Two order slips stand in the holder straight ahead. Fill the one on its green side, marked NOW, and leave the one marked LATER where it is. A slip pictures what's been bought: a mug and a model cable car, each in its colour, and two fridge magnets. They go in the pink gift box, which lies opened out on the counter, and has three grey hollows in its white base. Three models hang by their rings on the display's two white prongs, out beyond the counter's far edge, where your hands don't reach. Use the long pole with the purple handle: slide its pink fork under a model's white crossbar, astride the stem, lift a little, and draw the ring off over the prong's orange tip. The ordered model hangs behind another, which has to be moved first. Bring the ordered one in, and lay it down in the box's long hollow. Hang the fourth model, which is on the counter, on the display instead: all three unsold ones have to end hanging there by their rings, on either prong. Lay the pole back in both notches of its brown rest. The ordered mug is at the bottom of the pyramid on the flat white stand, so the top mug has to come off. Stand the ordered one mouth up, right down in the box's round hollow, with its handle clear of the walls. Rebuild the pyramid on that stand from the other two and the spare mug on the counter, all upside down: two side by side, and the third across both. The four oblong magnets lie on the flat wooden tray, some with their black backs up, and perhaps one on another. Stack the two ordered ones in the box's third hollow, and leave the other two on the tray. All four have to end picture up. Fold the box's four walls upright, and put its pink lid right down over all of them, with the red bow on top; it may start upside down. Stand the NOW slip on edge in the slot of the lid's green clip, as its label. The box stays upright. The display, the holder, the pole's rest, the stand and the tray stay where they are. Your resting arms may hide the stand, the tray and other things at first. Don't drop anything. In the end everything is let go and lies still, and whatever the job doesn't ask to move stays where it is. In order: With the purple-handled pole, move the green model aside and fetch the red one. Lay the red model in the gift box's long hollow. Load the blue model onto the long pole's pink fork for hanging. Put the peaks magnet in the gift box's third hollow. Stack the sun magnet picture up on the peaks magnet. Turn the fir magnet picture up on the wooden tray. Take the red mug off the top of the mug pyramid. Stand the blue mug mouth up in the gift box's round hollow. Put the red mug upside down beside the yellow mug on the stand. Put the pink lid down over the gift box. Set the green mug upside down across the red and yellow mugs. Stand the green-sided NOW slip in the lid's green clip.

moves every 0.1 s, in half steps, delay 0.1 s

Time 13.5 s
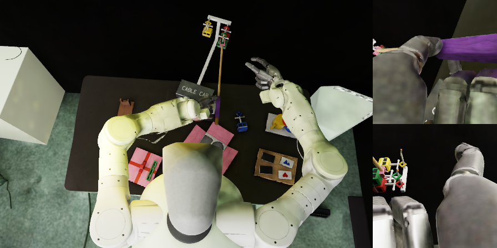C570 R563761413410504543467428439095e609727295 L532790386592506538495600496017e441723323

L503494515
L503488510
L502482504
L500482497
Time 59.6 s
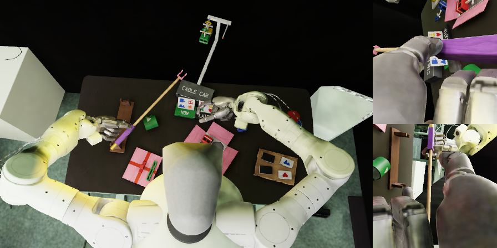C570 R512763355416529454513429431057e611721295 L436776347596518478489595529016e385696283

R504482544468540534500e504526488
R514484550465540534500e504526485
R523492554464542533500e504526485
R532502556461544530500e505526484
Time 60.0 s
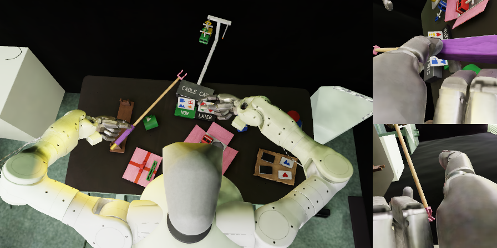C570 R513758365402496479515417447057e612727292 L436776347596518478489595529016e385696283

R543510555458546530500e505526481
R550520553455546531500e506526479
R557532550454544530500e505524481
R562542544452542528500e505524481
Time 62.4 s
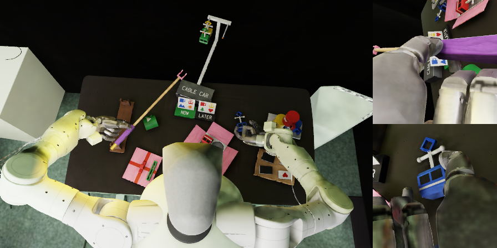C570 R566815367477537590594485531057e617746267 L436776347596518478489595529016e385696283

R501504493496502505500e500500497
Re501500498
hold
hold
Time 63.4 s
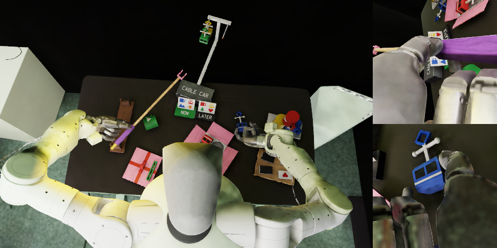C570 R567817366477539589595488530057e616747267 L436776347596518478489595529016e385696283

R498508503
R498506503499498502500
R500504503e500492513
R500504503e501492511
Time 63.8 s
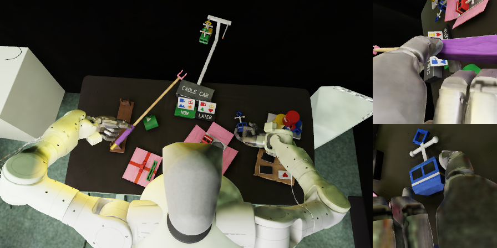C570 R566819366476539589595489531057e615748268 L436776347596518478489595529016e385696283

R502504504
R498506503
R498506503
R499506502
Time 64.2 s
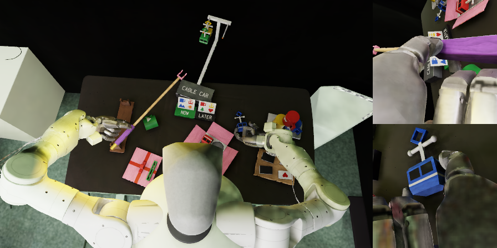C570 R566820367476540589595489531057e615747270 L436776347596518478489595529016e385696283

R500506503
R499506504
R498506503
R499506502500498500500e498494512
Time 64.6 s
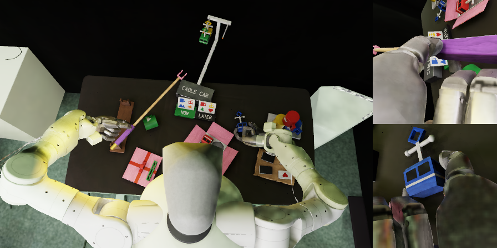C570 R566822367476540589595489531057e614748270 L436776347596518478489595529016e385696283

Re500492510
R500498503
hold
hold
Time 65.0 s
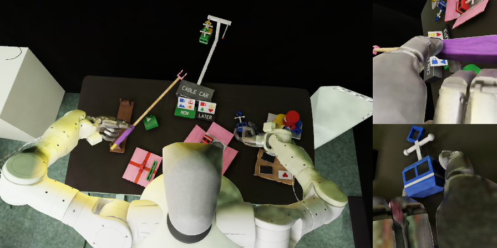C570 R566822368475539588594489531057e614747272 L436776347596518478489595529016e385696283

hold
hold
R500498500500500500460
R500500500500500500460
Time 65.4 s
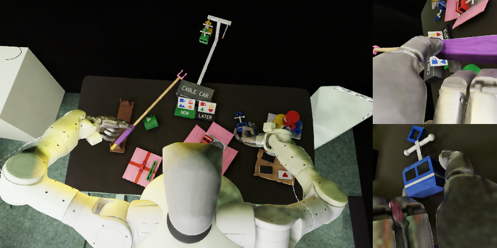C570 R566822368475539588594489531049e614747272 L436776347596518478489595529016e385696283

R502500501500500500461
R500500500500500500461
R500500500500500500461
R500492500
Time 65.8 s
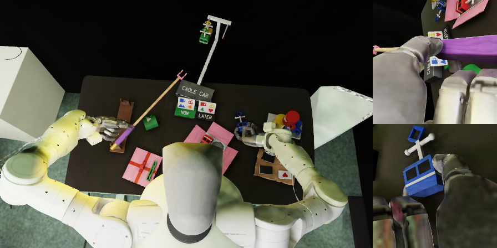C570 R566822368475539588594489531042e614747272 L436776347596518478489595529016e385696283

R500484500
R502482501
R502482501
R500480500
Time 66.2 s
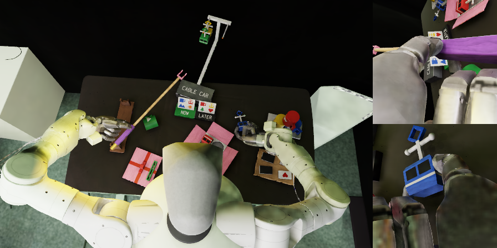C570 R566819368475540588594489532042e615746271 L436776347596518478489595529016e385696283

R500480500
R502490501
hold
hold
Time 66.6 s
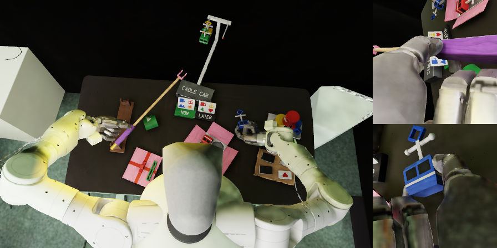C570 R566816368475540588594489531042e616744270 L436776347596518478489595529016e385696284

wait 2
L508498506e502500504
L532488520504496498490e507498511
L563474537507492498490e512494520
L594462546505492497490e518492529
L621454547502490494490e526492538
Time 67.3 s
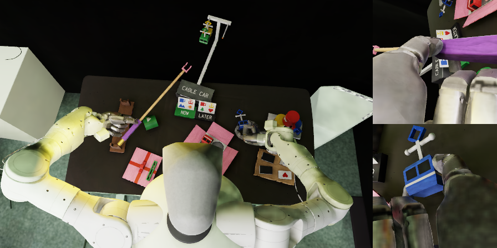C570 R566816368475540588594489531042e616744270 L446772353597517482489594531016e387695287

L642450536501488493490e532492543
L656448519496490492490e535496546
L663450497489492491490e538500548
L668452472482494494490e543502549
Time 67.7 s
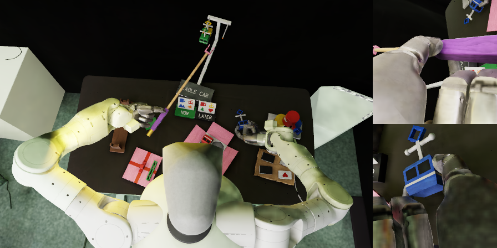C570 R566816368475540588594489531042e616744270 L477761359599511491492595529016e394694295

L659454447478496495490e542504546
L641462428474498497490e540508542
L625466416474502500490e540510539
L604472411476504501490e537510534
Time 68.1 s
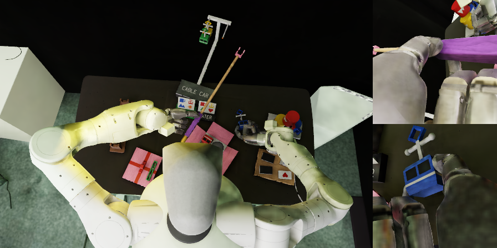C570 R566816368475540588594489531042e616744270 L509751348600506492495599512016e402695305

L576476417478504503490e530510526
L552482434485504503490e522508517
L529490460492504501490e514504511
L511498486e505502504
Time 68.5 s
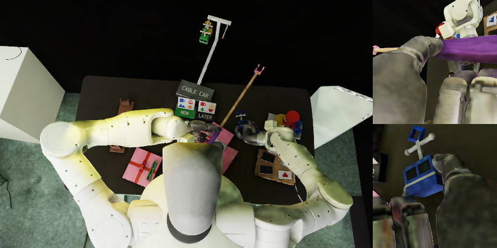C570 R566816368475540588594489531042e616744270 L524746333599507489493600499016e408697310

hold
hold
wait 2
R502498504503500500490e500500500
R505496517507504498490e498502503
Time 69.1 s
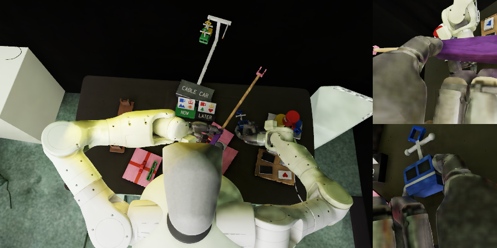C570 R566816368475539589594489531042e616745270 L525746332599506488493600498016e409697310

R511494534514508496490e494506508
R517490549522510492490e488510511
R520482562527514491490e487514513
R524474570533516490490e484514518
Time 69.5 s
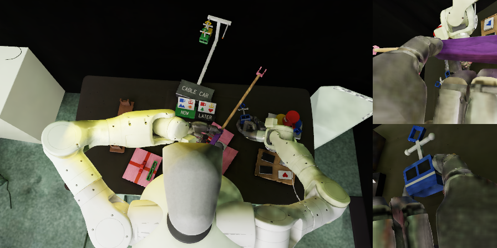C570 R569814376483528594595481523042e614746272 L525746332599506488493600498016e409697310

R527468575538518487490e481516521
R528458578541520487490e477518523
R530450578544522486490e476518524
R527440572547522486490e473518527
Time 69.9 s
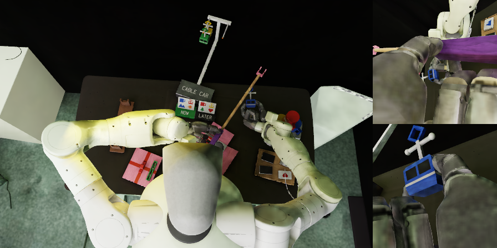C570 R576805393498500600595468502042e610750277 L525746332599506488493600498016e409697310

R525432565550522486490e470518528
R522428556551520487490e469516529
R518424545551520487490e468516528
R511420534551518487490e468514528
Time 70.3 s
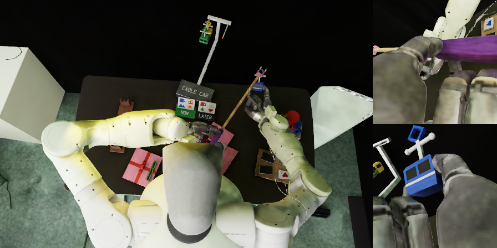C570 R582790406512462592589463473042e604753282 L525746332599506488493600498016e409697310

R505422522550518489490e466512527
R498424512547516489490e467510525
R495430503544514489490e469508524
R492436497543512491490e469508524
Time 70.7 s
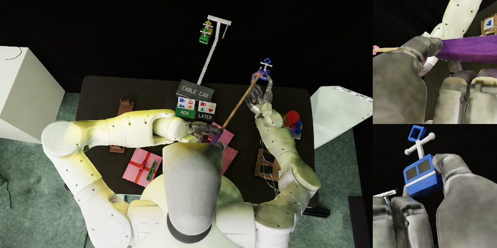C570 R583773409517430570581469449042e597756288 L525746332599506488493600498016e409697310

R489442488539510493490e471506520
R486450486533508493490e476504517
R488460486528506494490e478504515
R488470486524504496490e480502512
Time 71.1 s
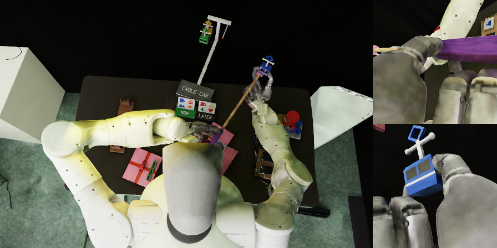C570 R580761406517413547575481437042e592757292 L525746332599506488493600498016e409697310

R492480488518504496490e485502509
R492488494510502497490e491500505
R498496499e499500502
hold
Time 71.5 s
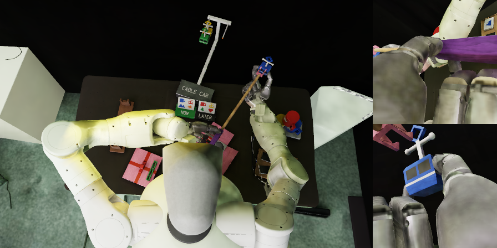C570 R579757404515408537573486434042e589757294 L525746332599506488493600498016e409697310

hold
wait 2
R495498491
R490496484
R496500489
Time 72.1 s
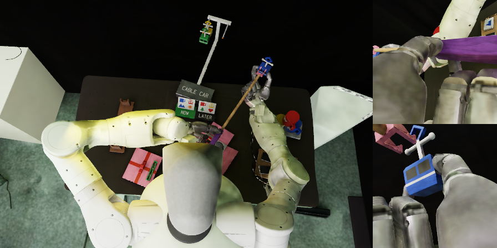C570 R578756403516408536574486434042e590757293 L525746332599506488493600498016e409697310

R495500491
R490498487
R494500488
R496502489
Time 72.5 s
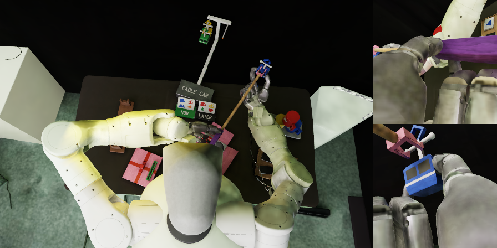C570 R576756400516408536573486434042e592758290 L525746332599506488493600498016e409697310

R493502489e501512486
R493502489e500514484
R495502493
R497500495
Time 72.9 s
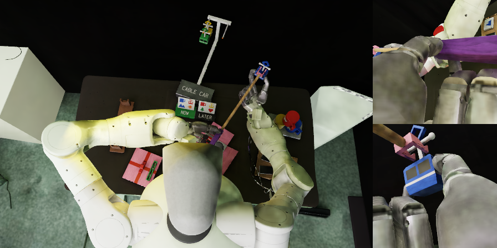C570 R574756398515408536574486434042e593759288 L525746332599506488493600498016e409697310

R496502492
R496502492
R498502493
R497502495
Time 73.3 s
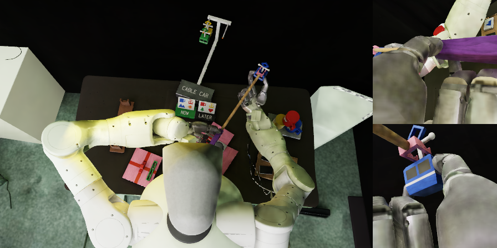C570 R574756397515408536573486434042e594759287 L525746332599506488493600498016e409697310

hold
R500504497e493512492
R500506497e492514491
R497508498
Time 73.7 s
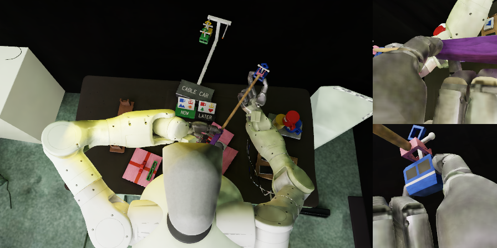C570 R573756396515408536573486433042e594760286 L525746332599506488493600498016e409697310

R498506499
R500508497
R498508499
R500508500
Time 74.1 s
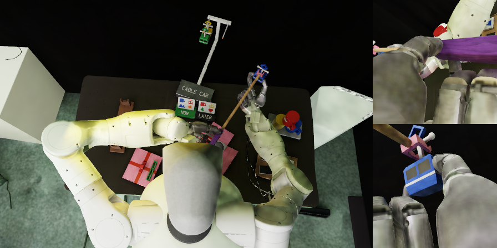C570 R573758396515408536573486433042e593761285 L525746332599506488493600498016e409697310

R500506500
R500504500
Re491508495
Re494508495
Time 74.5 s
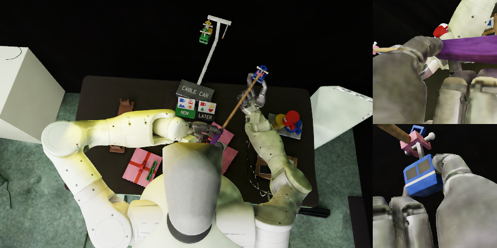C570 R573759396515408536573486433042e592762286 L525746332599506488493600498016e409697310

hold
hold
hold
hold
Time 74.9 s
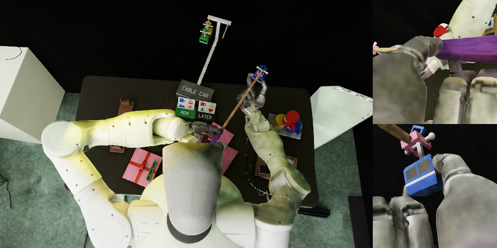C570 R573759396515408536573486434042e591763285 L525746332599506488493600498016e409697310

hold
hold
R500502500500500500527
R500504500500500500527
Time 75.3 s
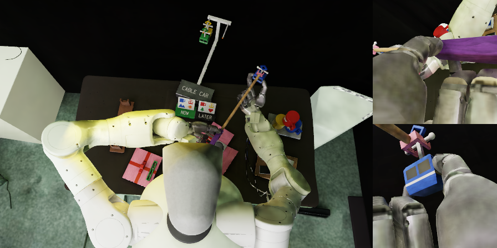C570 R573759396515408536573486433042e591763285 L525746332599506488493600498016e409697310

R500502500500500500523
hold
R498510496
R498520493
